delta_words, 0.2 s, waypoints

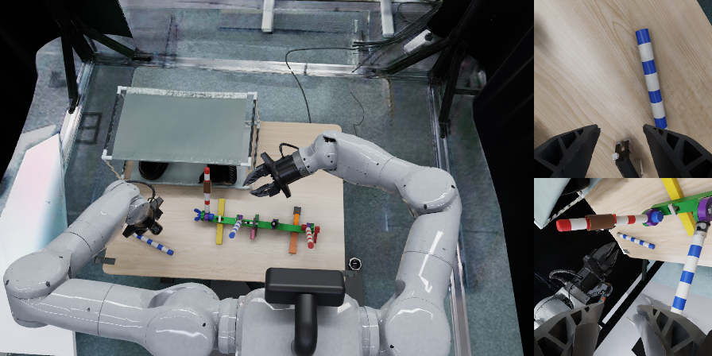R -50 1051 404, -86 43 -27, 50 62 -61, 30. L -369 1206 345, -3 100 5, -65 2 -76, 37. Camera 1304, 0 92 38, 100 0 0

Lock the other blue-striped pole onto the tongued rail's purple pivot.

R right 0 tipaway 0 open 1 L left 20 down 13 near 11 tipnear 1 ccw 6 open 1
